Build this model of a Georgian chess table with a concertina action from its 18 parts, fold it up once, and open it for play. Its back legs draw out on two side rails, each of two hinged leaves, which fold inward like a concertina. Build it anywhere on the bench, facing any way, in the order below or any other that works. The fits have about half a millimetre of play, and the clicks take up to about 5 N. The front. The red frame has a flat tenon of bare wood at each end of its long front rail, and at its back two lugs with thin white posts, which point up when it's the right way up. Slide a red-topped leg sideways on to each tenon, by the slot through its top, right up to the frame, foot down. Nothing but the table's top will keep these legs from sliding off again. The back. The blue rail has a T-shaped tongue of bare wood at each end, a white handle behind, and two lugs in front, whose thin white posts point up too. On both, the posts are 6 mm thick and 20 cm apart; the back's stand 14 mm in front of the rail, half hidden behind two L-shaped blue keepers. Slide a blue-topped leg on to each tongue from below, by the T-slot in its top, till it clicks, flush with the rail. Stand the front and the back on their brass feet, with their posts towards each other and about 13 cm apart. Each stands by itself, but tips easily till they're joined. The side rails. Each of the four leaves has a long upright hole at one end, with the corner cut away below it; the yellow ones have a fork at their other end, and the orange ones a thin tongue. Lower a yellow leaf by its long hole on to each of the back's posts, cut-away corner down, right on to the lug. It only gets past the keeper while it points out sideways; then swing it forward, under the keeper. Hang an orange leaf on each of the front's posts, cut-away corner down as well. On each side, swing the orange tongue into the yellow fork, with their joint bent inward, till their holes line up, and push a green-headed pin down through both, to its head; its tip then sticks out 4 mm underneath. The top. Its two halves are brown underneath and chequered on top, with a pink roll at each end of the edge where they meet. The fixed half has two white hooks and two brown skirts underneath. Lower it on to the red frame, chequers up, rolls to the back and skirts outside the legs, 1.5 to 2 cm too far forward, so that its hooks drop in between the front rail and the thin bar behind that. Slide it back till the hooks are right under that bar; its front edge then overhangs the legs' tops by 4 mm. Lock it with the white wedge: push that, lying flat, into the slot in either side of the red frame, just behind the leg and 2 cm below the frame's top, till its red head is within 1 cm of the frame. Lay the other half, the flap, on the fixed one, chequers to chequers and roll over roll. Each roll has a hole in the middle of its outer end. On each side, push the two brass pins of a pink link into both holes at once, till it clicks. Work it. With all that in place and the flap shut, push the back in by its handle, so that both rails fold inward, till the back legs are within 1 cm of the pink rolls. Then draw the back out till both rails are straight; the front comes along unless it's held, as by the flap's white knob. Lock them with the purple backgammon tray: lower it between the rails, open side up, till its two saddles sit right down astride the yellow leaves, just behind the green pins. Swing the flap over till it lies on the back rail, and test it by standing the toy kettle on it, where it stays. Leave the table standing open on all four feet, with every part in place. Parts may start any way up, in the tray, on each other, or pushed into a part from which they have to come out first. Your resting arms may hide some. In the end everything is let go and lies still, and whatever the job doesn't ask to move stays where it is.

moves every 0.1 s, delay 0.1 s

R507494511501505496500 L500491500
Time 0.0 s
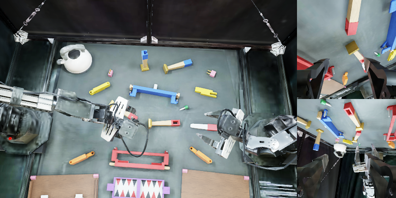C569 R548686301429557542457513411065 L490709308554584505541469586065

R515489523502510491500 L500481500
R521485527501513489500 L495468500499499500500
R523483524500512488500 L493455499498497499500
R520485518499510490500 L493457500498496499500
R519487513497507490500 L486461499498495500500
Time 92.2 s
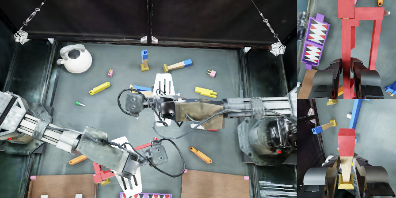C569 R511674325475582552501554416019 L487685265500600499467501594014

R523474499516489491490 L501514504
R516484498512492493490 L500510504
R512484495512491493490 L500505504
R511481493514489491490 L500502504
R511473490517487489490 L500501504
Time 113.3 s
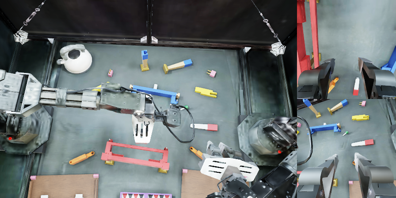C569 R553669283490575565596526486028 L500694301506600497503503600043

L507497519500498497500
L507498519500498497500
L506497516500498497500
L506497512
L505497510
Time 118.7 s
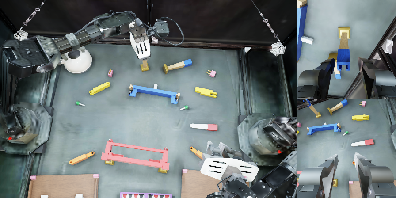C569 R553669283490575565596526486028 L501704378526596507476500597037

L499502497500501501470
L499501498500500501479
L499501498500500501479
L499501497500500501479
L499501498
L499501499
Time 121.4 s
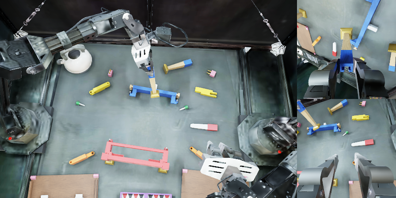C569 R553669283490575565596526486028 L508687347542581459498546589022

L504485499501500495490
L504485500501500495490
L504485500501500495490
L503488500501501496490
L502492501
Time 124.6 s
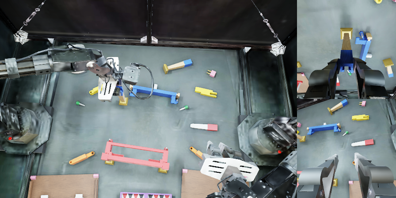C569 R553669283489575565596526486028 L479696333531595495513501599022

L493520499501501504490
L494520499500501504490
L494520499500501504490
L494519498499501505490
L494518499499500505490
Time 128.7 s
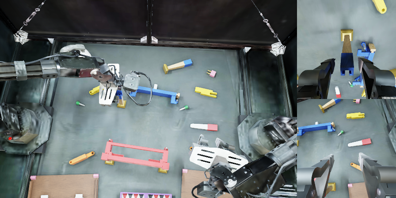C569 R551675288501580560596516477043 L477706333527596496514501599043

R487520516489508494500 L498486501
R486521520488509495500 L499479503
R485523520486509495500 L499473503501500497500
R487520519488508496500 L500473504501500497500
R487519522488509498500 L499472505501499497500
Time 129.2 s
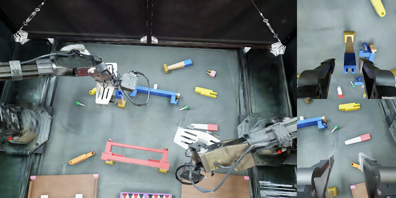C569 R546685297515588545593502463043 L474702332525597494516502599043

R486521523486509499500 L498470505501499497500
R487519523487509500500 L499472505501499497500
R488518526487510501500 L501479505501499497500
R488517525487510502500 L503486505502499497500
R488517525488510503500 L504488505502499497500
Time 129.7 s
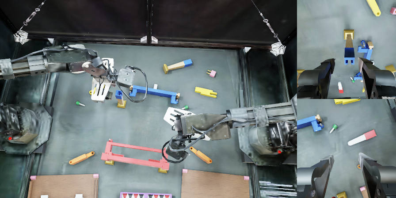C569 R541694308522594525587493451043 L472696332525597494516502599043

R492510516492507502500 L503489504
R493507512494505503500 L504489503
R493507511494504503500 L504490503
R494506514494504503500 L503492502
R495505513495505503500 L502495502
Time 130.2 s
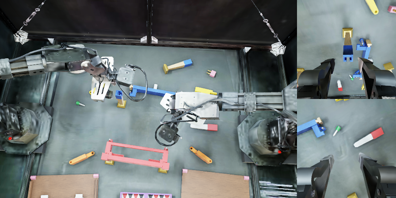C569 R539699316521597513582489444043 L473694333527596496516500599043

R495504509496504503500 L501497501
R495503507497503503500
R495502506497502502500
R495502506497502502500
R495502506497502502500
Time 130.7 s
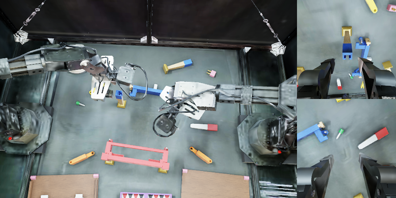C569 R538701320520598508579488440043 L473693333527596496515500599043

R495501505497502502500
R496499503498501502500
R497499501
R497498500
R498498499
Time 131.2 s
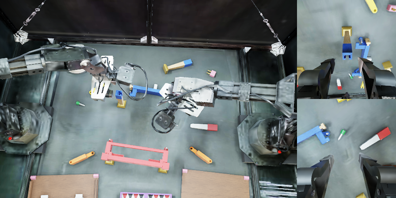C569 R538702322519598505578488439043 L473693333527596496515500599043

R498498499
R498498500
R498498500
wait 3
R498505514497504503500
R496510527493508505500
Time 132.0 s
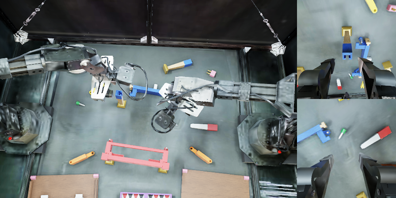C569 R537702322518598504578488439043 L473693333527596496515500599043

R497515539492512507500
R498517541492513507500
R499515535493512507500
R500514535494512507500
R502514536495511507500
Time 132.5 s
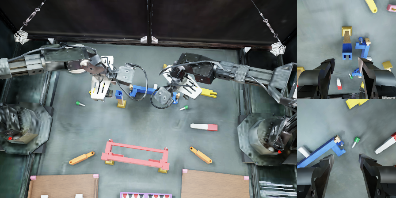C569 R537707337507599492569489428043 L473693333527596496515500599043

R503513537495511507500
R505513538496512507500
R506512539496512508500
R507512539497512508500
R509511539498512508500
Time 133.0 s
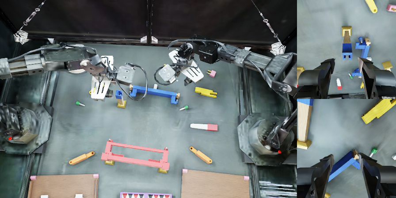C569 R539712354494599486557492419043 L473693333527596496515500599043

R512511538498512508500
R513511538498512508500
R515511538499512507500
R516510537500512507500
R516509535500512507500
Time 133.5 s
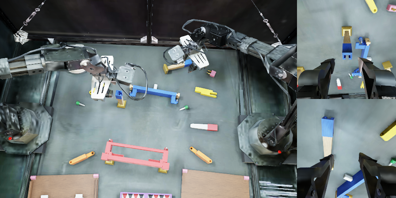C569 R545716371480597487543497410043 L473693333528596496515500599043

R511506524500508505500
R508512518500507503500
R504517514500505503500
R504519513500505503500
R505514510500505502500
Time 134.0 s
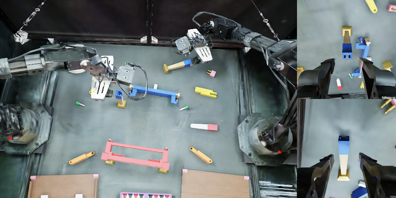C569 R549720381472596491534501406043 L473693333528596496515500599043

R502513504499503501500
R499514498
R498514496
R499510496
R499510494
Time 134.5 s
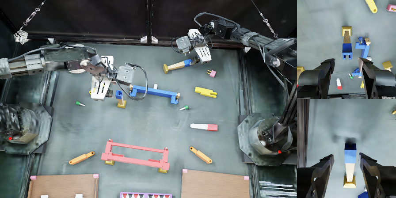C569 R549725384470595493531503405043 L473693333528596496515500599043

R499511493
R499510493
R498510492
R497511491
R498510491
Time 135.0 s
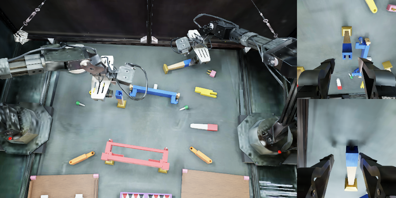C569 R549727384469595493530503405043 L473693333528596496515500599043

R499508491
R500506492
R500506492498499499460
R500505492498500499460
R500504493498500499470
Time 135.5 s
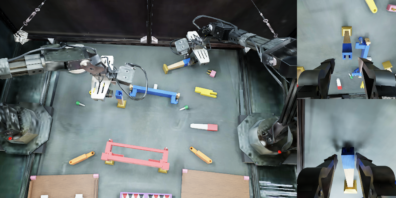C569 R548728384470595493530502405027 L473693333528596496515500599043

R500503495499500499477
R499503495499499499477
R499503495499499499477
R500502496
R499502496
R499502496
R499502496
R499502497
R500502497
R500502497
R500502497
R500502497
R499502496
R500502497
R500502497
R500502497
R500493497
R500483497
R496472486496504501490
R493461480494509503490
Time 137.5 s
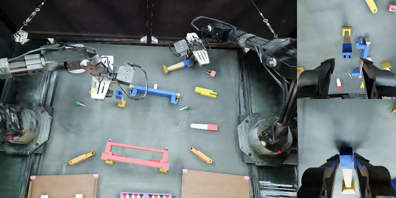C569 R548727380471595490530499405023 L473693333528596496515500599043

R491463473492513504490
R489468469490514505490
R491478476492512504490
R492479476492512503490
R492479473491513503490
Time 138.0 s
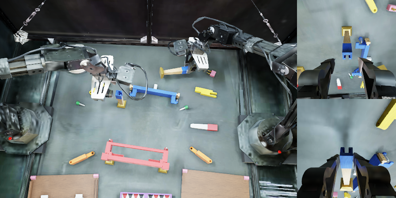C569 R545718367467592481514485402022 L473693333528596496515500599043

R493480477492511503490
R493480476491511503490
R493481472489513503490
R494483478492510503490
R494484476491510502490
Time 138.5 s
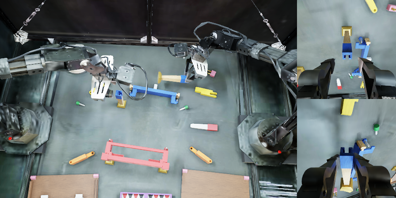C569 R542713353461588472497469405022 L473693333528596496515500599043

R494484471488513501490
R495487480491510501490
R495487479490509501490
R495487475487511500490
R496486468484513498490
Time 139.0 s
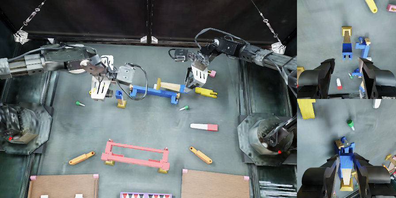C569 R541710341458583464482453413022 L473693333528596496515500599043

R496486466484514498490
R496486466484513498490
R496486467484513497490
R497485468483513497490
R498485468483513496490
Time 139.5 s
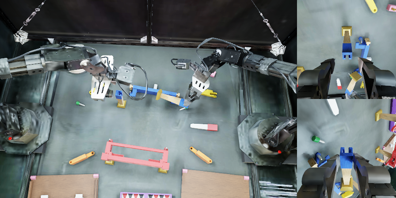C569 R540706324454575451462434435022 L473693333528596496515500599043

R499485469483512496490
R500485470483511496490
R500485471483511495490
R500484471483511495490
R501485472483511494490
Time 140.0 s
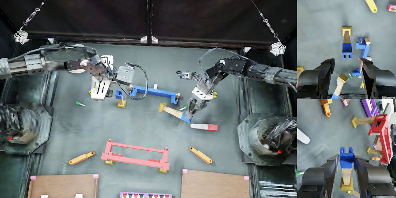C569 R540702309452564441446425463022 L473693333528596496515500599043

R502485473482511494490
R502485474482510494490
R502485474482510493490
R503485475483509492490
R503485476483509492490
